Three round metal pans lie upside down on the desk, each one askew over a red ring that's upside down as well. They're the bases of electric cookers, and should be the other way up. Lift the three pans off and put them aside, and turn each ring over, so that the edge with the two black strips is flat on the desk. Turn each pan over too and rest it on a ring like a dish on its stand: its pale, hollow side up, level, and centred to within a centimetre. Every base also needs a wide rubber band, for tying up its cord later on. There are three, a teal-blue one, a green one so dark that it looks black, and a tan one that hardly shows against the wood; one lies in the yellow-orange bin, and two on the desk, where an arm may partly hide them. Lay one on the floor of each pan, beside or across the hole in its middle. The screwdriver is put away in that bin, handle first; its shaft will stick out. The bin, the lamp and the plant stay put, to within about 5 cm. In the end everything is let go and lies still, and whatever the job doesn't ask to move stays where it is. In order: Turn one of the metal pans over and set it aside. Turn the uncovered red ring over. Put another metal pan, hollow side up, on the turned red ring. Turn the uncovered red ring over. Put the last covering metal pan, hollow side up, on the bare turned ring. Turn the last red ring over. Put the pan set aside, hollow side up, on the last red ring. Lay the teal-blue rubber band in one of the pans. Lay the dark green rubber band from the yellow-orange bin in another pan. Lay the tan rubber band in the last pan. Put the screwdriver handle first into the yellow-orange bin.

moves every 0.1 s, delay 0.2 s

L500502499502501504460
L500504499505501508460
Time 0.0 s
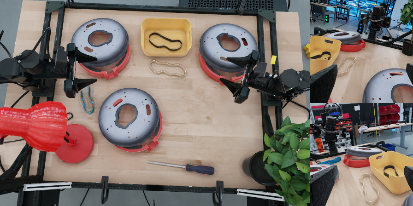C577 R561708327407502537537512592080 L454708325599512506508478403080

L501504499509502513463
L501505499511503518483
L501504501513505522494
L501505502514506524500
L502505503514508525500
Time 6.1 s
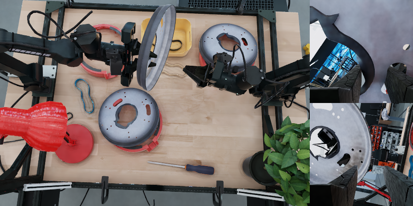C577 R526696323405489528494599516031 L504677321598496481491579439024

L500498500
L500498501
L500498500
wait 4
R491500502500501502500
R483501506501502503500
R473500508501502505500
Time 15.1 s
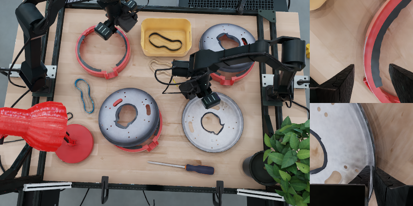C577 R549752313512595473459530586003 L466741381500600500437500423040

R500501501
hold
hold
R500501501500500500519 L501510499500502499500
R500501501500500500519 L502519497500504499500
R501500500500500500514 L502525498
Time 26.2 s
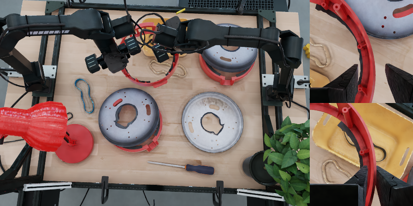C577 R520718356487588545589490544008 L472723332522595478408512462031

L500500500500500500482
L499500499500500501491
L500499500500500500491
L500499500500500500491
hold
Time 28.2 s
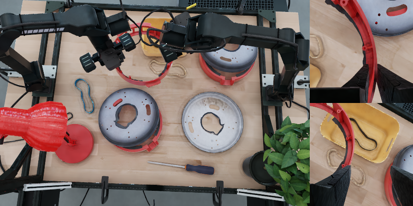C577 R528702350491590542590490542040 L465719334520596478414506450008

R555528523479500495500 L453520516505471498493
R557528520477498498500 L459533518506471497493
R559529519478499501500 L471543517502471498493
R558530519479501503500 L481544518499471499493
R557532518482506503500 L494540515494476502493
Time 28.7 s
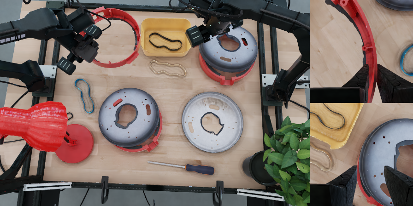C577 R554715361498599511591497542032 L443724342528596495447511416008

R556533518484510502500 L502534512490481503493
R551532514486513501500 L505530507491489502493
R547531510488514500500 L503529504494494502493
R534524506491511498500 L502525502498498501493
R523516505494508498500 L501522501
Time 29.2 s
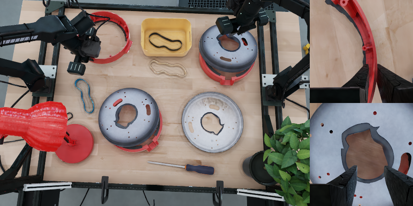C577 R582730369492598484596512527032 L441742348527596495477501403008

R510507502497504499500 L500513500
R504502500 L500505499
hold
hold
hold
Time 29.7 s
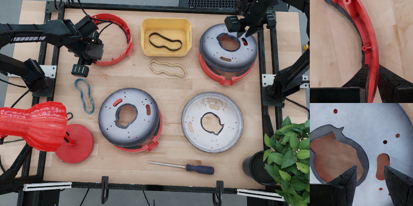C577 R590735370492597477598512516032 L442749348527596495478501402008

hold
R500505498499500498500 L499501500500500501515
R500509495497500495500 L499501499500500501515
R500515493497500495500 L499501499499500500513
R500518493498501496500
R500519494 L497490500
R500518496 L495481500
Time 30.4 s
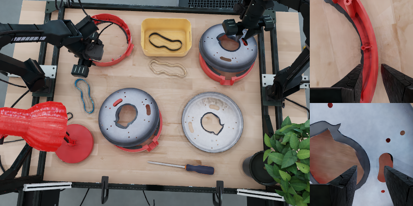C577 R589739368497597474598508516032 L442749348526596494479500402022

R500510498 L498469503502502498500
R501504499 L498465502503504498500
R500500500500500500469 L518462504508510492508
R501500499500500500469 L534463503511515487508
R500500500500500500474 L544463500515518483506
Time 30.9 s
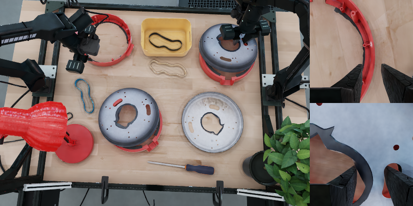C577 R589745367497597474599507515030 L442737349529596496475503403023

R500500500500500500474 L547463497516519482500
R501490500500500500474 L545464493517519482500
R500480499 L543464491517519481500
R497468499503499502490 L539466490518517480500
R494461499505498504476 L536467488518516480500
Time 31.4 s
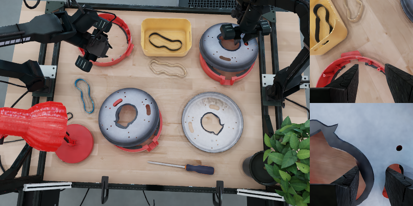C577 R589743367498596474599507515026 L463720347555583505452536420030

R486464500511494509477 L532469486519515480500
R478470501515492512477 L530470486519514480500
R472474502520489515490 L528472485520512479500
R469474502522488517490 L526473485520511478500
R466476502523487518490 L525474481520511478500
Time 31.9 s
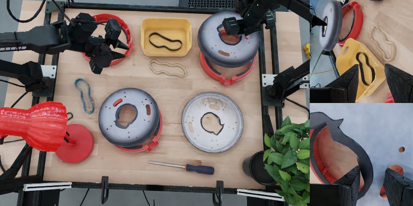C577 R583727367488599489596515525024 L480705340582556507454574451030

R465478501523487517490 L525473479520511478500
R464477500523487517490 L527474473518511480500
R464477499522487518490 L528474471515511481500
R464475497522487519490 L523480474510509486500
R463474495522487519490 L516487480507506491500
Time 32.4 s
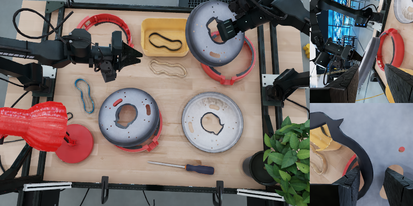C577 R566716367459589521581525553024 L494692328598520501480597485030

R464472491522488519490 L508494489503503497500
R465470489521488520490 L503497498
R466466485520488522490 L500499502
R468465482520488522490
R471463477519489523490
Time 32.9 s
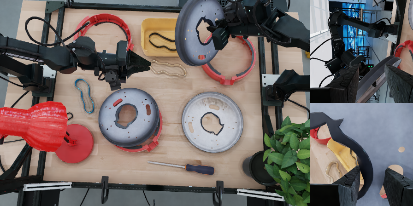C577 R548703364428558537559523578024 L499688321599510494490599494030

R474461475518489524490
R479459471517488525490
R482459469516488524490
R485457466515488525490
R488457465515489526490
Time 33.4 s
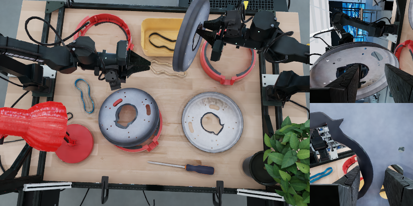C577 R535685353406513532533514593024 L499688321599509494490599494030

R491461466513489525490
R492464467512489523490
R495475476509492516490
R497482484506494511490
R498490493503497505490
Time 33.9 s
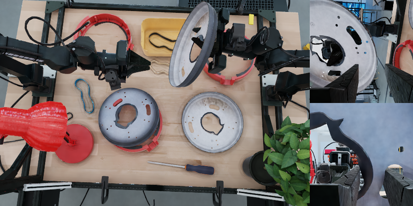C577 R528666336406468511511500599024 L499688321599509494490599494030

R499495497
hold
hold
hold
hold
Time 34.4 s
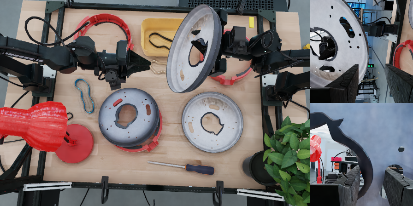C577 R527663333408462505507497600024 L499688321599509494490599494030

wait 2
L508500500499501500500
L517501500497502500500
L525500500496503501500
L529501500496503501500
L528500499
L524502499
L520501498
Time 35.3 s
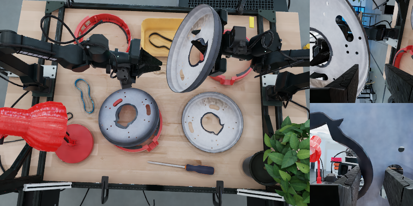C577 R527663333408462505507497600024 L509689321599510491489599490030

L518501499
L511501499500500500470
L504500500500500500470
L501500500500500500482
hold
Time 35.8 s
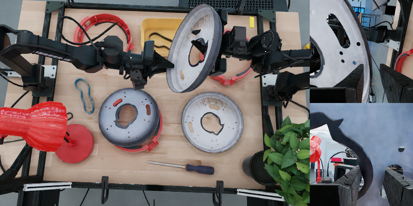C577 R527663333408462505507497600024 L517689320599510490489599490011

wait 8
R500500500500500500514
R500500501500500500508
R500500500500500500506
hold
R509505500
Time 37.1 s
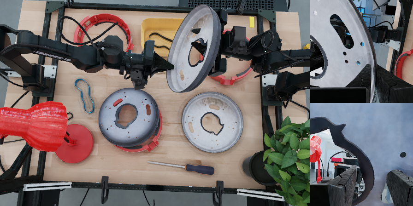C577 R527663333408462505507497600033 L517689321599510490489599490003

R518509500
R530515499
R539518498
R533523501498500497500 L494501508497497502498
R523528505496501494500 L490503516495495505498
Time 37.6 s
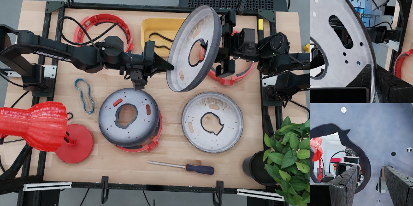C577 R536665333408461506508496600032 L517690320599511490488599490003

R506536514490502488508 L478509525491489510498
R494543521486504483508 L467516529488485514498
R489548524482506479506 L455523526486483518498
R489552525480506477500 L447529523485483520498
R492552523478507477500 L442533517487483522498
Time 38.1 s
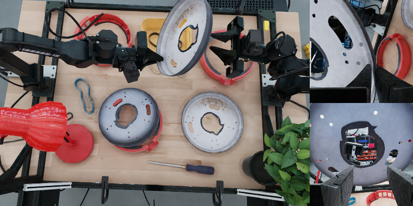C577 R543680338404477514512510599039 L507696331596527504475593473003

R496550521478508478500 L440536512488484523498
R501548515479508477500 L440536511488483524498
R504545512480509477500 L441537511489483524498
R507541506481509476500 L444533513490482523498
R509537503481509476500 L446531515491481523498
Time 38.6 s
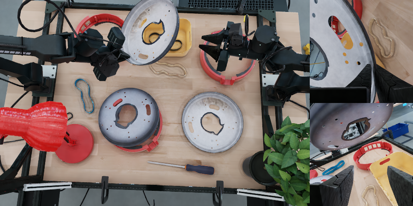C577 R541703348406521527533536587040 L477712339573565520453569445003

R510531499482509475500 L449526517492480522498
R511526496483508474500 L451522517492479521498
R510525495484508473500 L457517517493479520498
R510526495484508473500 L461513516494480518498
R510528495485508473500 L474508511496485512498
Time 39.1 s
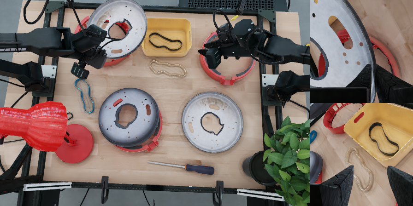C577 R545717349429565526562540568040 L451726347533590528455541421003

R510528497486508473500 L484505507497490508498
R511530498486508473500 L494501503499496504498
R512531499487509472500 L498500501
R513530499488509474500
R513527499489509476500
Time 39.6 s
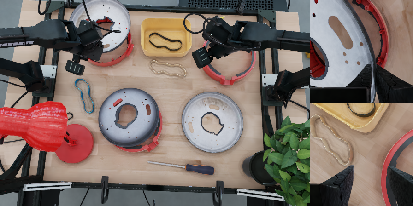C577 R549730347468594513584522549040 L441729351511596527465529411003

R511521499492506482500
R508514501495504487500
R504507501497502494500
R503504500499501497500
R502502499
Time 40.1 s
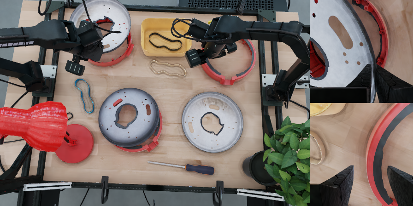C577 R553739347499600501593501537040 L441729351511596527465529411003

R502502499
R502502499
R503503499
R502502499
hold
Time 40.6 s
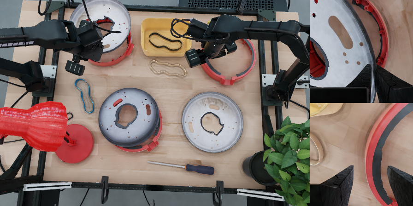C577 R554740347500600501593500537040 L441729351511596527465530411003

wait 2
R502510499500499501500 L501508496500500501498
R504519499500498501500 L501517492501500503498
R503524499 L501524490502500504498
R501524500 L501525491502500504498
R500515500 L500522495
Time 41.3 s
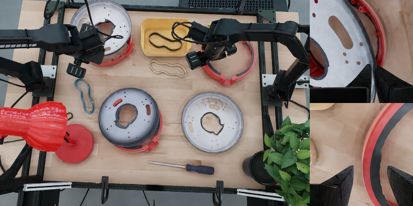C577 R555745347500600501593500538040 L441733349509595528464530411003

R500505500 L500519498
R499500500500500500460 L500511500
R500500500500500500460 L500504499
R500500500500500500473 L500500500500500501518
R499500500500500500481 L499501500500500501518
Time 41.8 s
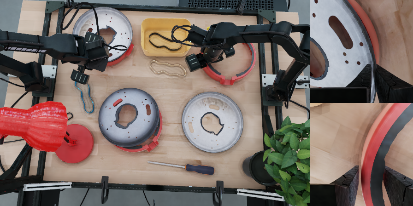C577 R555750347500600501592500538024 L441741347507595530464530412003

R500500500500500500481 L499500500500500500514
R500500500500500500481
R500491500 L499491496
R499482501 L498482493
R498466502500500502490 L503471490500502499500
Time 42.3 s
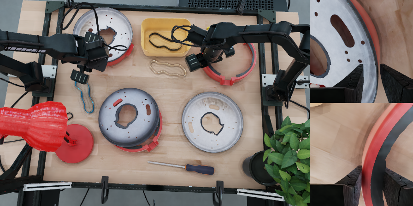C577 R555750347500600501592500538021 L441741347507595530464531412019

R498457501501499504490 L507465488499505497500
R495449495503497512490 L524462487499513492511
R493447489504496519490 L537464486499521489511
R484447481505494525490 L542466485501526486507
R478450475506492528490 L539468486502526484500
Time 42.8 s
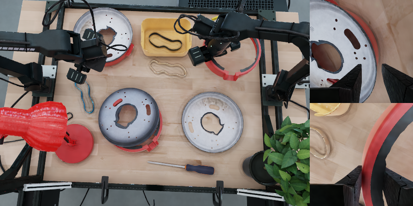C577 R553731346490599503591508540021 L447726342515595528456532416026

R473453469505491529490 L531472488503525481500
R471455467504490528490 L525476491504524480500
R470456463502490528490 L519484494506522479500
R472456460501490528490 L516490496507521479500
R474455458498489529490 L517492495509521479500
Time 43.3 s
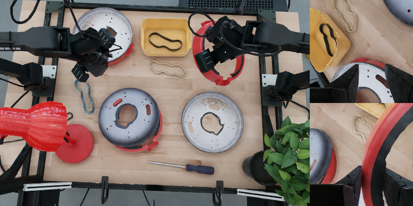C577 R541707333445583507572543555021 L463712336553583516437552442030

R476454457497489528490 L519490494511521479500
R480453457496489528490 L524485490512522480500
R484452458495489528490 L527480487513522481500
R488451462493489528490 L530475482514523483500
R491451464493489527490 L531472480514522483500
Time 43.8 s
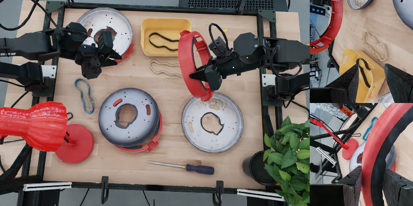C577 R529685312413548491532571563021 L474707333583556501446580474030

R496451471494491528490 L530471479513520484500
R499451477494492529490 L529473478513519486500
R500456490496495527490 L521479483510514489500
R501462500499497525490 L514485487507509492500
R501474507501500518490 L507494493503504497500
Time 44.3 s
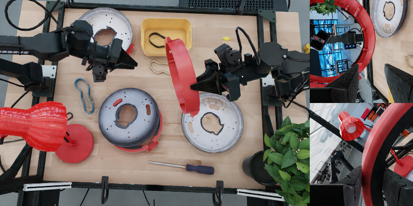C577 R525662298403500474485581557021 L489694323592534480467594509030

R501484510501501512490 L502498498
R500492506501501506490
R500498503
R500499500
hold
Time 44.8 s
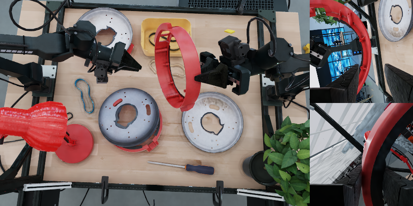C577 R525652300406478473466575557021 L491692320592531475472595515030

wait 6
L510504496499500499500
L519508493498499497500
L529513490497499496500
L534516490497498495500
L532513491498498497500
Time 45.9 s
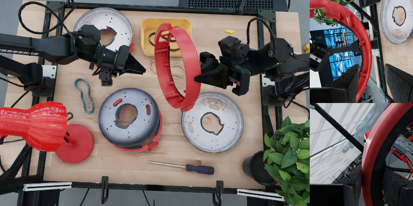C577 R525652300406478473466574557021 L496694318593528475474596513030

L528508493
L523506496
L521505496
L512502498500500499471
L505500500500500499471
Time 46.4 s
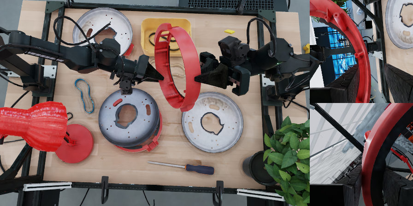C577 R525652300406478473466574558021 L510700314594525476477597511030

L501501500500500500482
L500503501500500501490
L500502501500500501490
L500504501500499501490
hold
L499502500
hold
